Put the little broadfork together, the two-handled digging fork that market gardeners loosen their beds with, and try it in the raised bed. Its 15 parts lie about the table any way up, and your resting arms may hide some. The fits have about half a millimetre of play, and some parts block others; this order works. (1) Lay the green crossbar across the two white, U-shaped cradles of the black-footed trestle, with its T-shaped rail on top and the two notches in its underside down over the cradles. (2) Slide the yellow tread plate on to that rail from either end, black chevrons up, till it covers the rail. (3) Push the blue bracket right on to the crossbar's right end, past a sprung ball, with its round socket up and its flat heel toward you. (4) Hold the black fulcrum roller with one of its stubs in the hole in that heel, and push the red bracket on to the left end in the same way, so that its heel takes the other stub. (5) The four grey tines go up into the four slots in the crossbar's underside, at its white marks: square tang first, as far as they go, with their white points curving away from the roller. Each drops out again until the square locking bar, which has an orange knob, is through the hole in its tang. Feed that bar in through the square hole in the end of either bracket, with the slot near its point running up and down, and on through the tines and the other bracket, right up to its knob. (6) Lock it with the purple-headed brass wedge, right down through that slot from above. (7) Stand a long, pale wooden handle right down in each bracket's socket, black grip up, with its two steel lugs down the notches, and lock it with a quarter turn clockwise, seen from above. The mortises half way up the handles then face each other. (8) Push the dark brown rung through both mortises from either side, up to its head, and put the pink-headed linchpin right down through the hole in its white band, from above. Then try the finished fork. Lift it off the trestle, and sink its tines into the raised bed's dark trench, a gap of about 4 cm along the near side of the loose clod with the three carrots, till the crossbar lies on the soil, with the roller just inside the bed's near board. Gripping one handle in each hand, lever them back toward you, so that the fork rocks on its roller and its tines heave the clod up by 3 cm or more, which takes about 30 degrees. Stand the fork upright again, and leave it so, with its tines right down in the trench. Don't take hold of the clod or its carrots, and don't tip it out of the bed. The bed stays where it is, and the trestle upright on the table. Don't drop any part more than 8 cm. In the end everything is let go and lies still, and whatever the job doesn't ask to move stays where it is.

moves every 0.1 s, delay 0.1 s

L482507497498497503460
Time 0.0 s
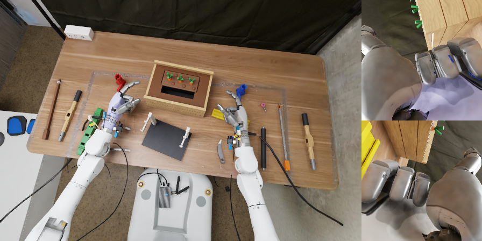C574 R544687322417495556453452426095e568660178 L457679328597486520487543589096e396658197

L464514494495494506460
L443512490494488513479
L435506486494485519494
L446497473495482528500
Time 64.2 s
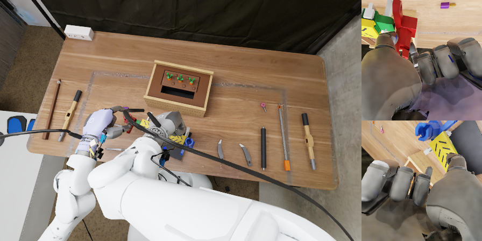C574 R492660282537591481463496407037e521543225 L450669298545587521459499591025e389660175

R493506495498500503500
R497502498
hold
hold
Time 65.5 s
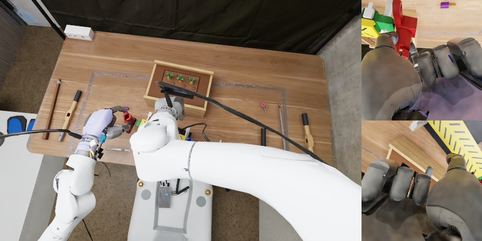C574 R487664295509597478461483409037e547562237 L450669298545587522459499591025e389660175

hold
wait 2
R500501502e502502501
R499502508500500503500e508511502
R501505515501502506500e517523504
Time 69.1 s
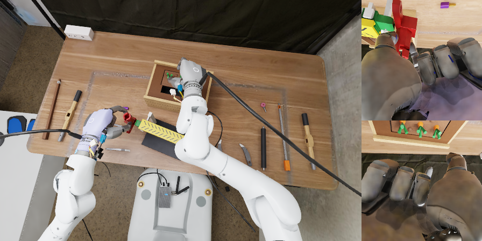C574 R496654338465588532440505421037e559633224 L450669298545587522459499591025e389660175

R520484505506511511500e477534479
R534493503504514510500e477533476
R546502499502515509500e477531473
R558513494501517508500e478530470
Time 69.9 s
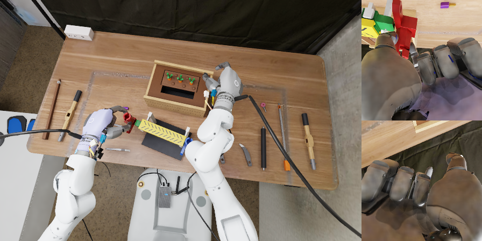C574 R533654335470577556411499454037e541657203 L450669298545587522459499591025e389660175

R578557455490521501500e481517465
R575562447489520500500e482515465
R570562439487519499500e483513465
R564559434486518498500e484510468
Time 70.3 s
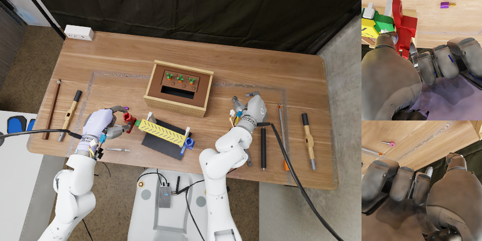C574 R565675316487585552402496482037e533663191 L450669298545587522459499591025e389660175

R556554434487516498500e485508470
R548549435487515498500e487506473
R541542438488513498500e489504476
R532535445489510498500e491503479
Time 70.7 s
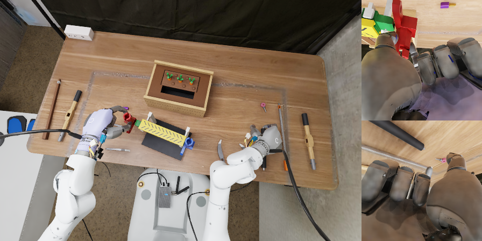C574 R586695291501593537400499505037e527666180 L450669298545587522459499591025e389660175

R525527453491508498500e492502483
R517519466494506499500e494501488
R509511480496503500500e497501493
R503504492e499500497
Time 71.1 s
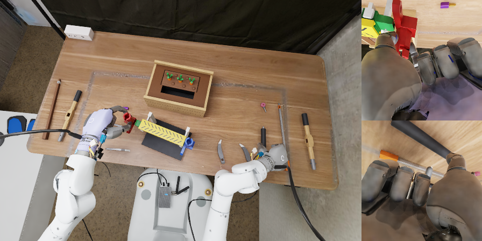C574 R595704274506596526401502515037e525667174 L450669298545587522459499591025e389660175

hold
hold
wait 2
R501509502
R501519503
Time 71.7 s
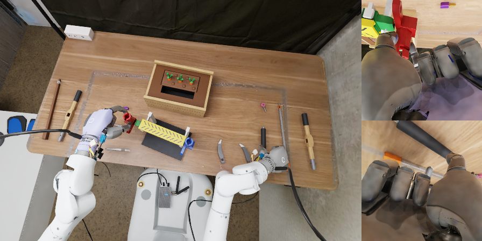C574 R596705273506597525401502515037e524667173 L450669298545587522459499591025e389660175

R502525503500501500500
R502524503
R501517502
R501510502e506501501
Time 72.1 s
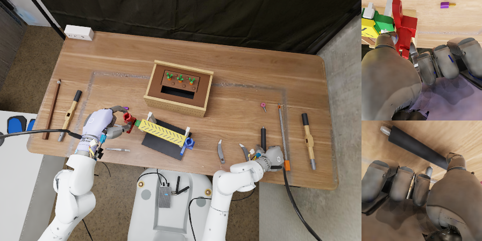C574 R596714274506597525401502516037e524667174 L450669298545587522459499591025e389660175

R501505502500500500490e507501500
R501502502500500499490
R500501502500500499467
R500500501500500500471
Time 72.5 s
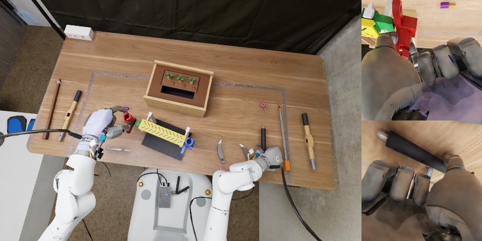C574 R597716275507597525401503516024e526667174 L450669298545587522459499591025e389660175

R499500501500500500484
R499500501500500500484
R500500501500500500484
R500494501
R500488501
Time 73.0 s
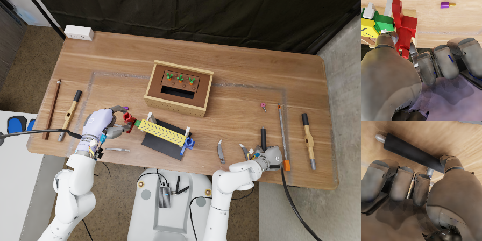C574 R596716275507597525401503516018e526667174 L450669298545587522459499591025e389660175

R500475502
R500466503
R500476504
R500491504
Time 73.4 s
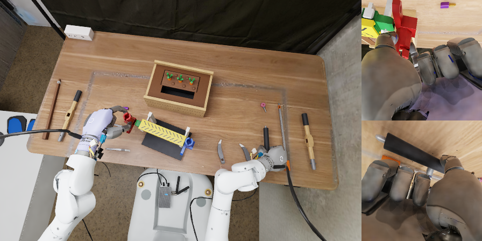C574 R596708274507597524401503516018e527667174 L450669298545587522459499591025e389660175

hold
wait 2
R498487502
R496475502
R496467505
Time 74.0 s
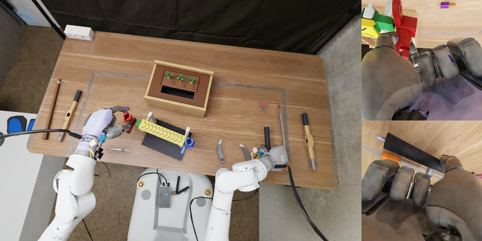C574 R596704274507597524401503516018e527667175 L450669298545587522459499591025e389660175

R495467505
R487476509501498501490
R479485512501496501490
R461496517499491498490
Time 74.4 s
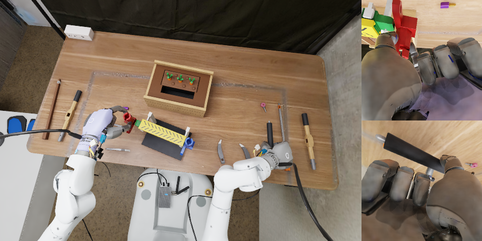C574 R593693277506597524401503515018e525666178 L450669298545587522459499591025e389660175

R448501520498487494490
R446494520500482482490e500504478
R453482518502479471490e509507469
R454469512506479468490
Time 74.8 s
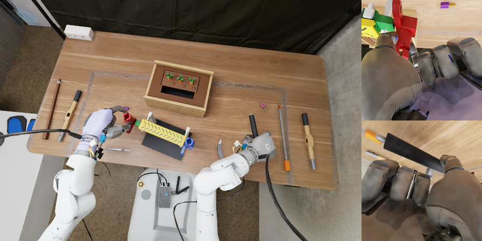C574 R576689285520594527402521496018e524667173 L450669298545587522459499591025e389660175

R453461510509480469490
R452456503511482473490
R450456497513484476490e503501468
R449458490514486480490e498499467
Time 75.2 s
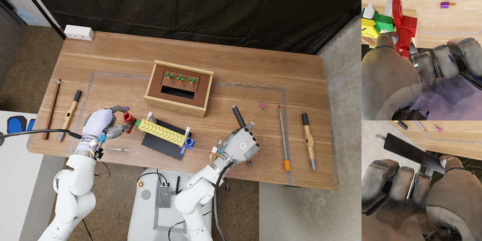C574 R559671288548574548424562480018e529669162 L450669298545587522459499591025e389660175

R448464485513487484490
R445468484511486486490
R441472485510485487490
R437478484509484488490e500497477
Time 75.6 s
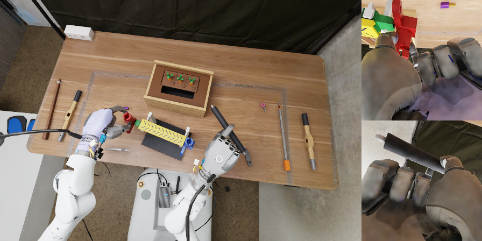C574 R538655283552550569446582481018e531668151 L450669298545587522459499591025e389660175

R436482484508484490490e497496478
R437491482506484492490
R436495482506484493490
R434505484503483495490
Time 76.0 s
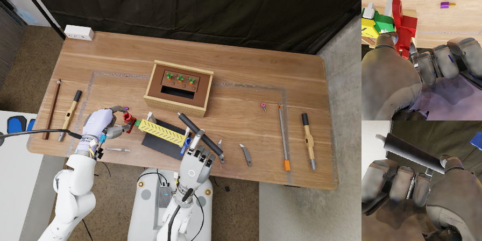C574 R513648277541535585463591481018e532667145 L450669298545587522459499591025e389660175

R433513487501483496490
R439526492499484497490
R443535497497485499490
R455545503494488500490
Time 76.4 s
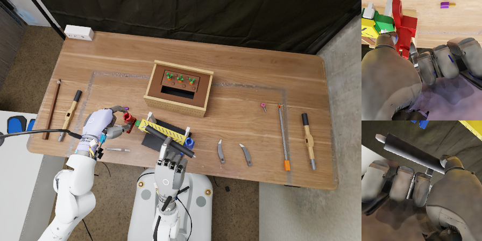C574 R488656273522533592472592474018e533667145 L450669298545587522459499591025e389660175

R465549508493491502490
R479544511493495502490
R487537511494497501490
R495519507497498501490
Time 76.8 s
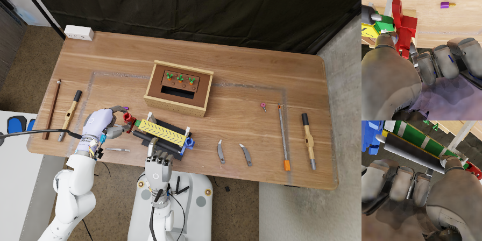C574 R476675276511543590473588462018e530668149 L450669298545587522459499591025e389660175

R499505503
R500497501
R500498500
hold
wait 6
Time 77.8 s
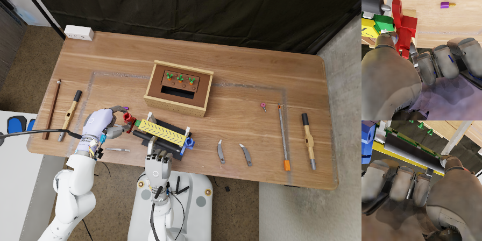C574 R475678278509544589472587460018e530668150 L450669298545587522459499591025e389660175

R501499499501500499490
R502499497501499498490
R505500496
R507501497
R505501498
